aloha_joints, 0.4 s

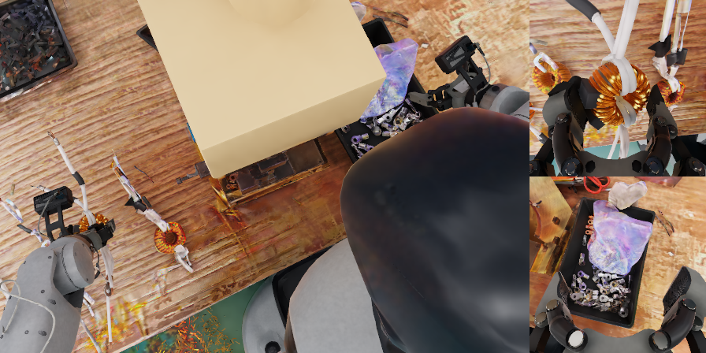R joints -108 -78 124 -132 -51 -28 63, 353 -345 222, 77 22 -60, 25 -97 -3, 121. L joints -5 -6 30 -104 -3 12 -33, 379 430 133, 36 -6 -93, -8 -100 3, 74. Camera 147 136 1174, 17 -8 -98, -44 -90 0
[-0.083, -0.109, 0.531, -1.808, -0.056, 0.218, -0.568, 0.61, -1.891, -1.370, 2.161, -2.309, -0.890, -0.484, 1.096, 1.00]

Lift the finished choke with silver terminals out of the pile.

[-0.106, 0.023, 0.534, -1.800, 0.167, -0.164, -0.623, 0.27, -1.891, -1.370, 2.161, -2.309, -0.890, -0.484, 1.096, 1.00]
